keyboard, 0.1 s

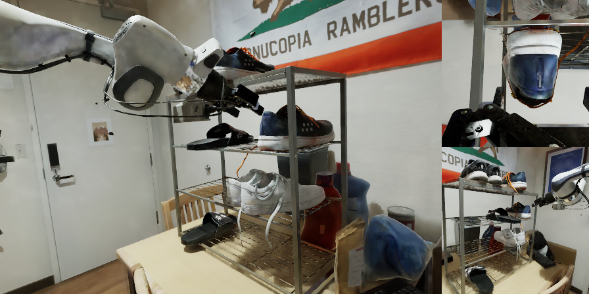R 76 -5 655, 71 50 50, -58 1 81, 88. Camera 524, -1 12 99, 100 7 0

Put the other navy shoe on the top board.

> d8 f7 w7 i1 l1
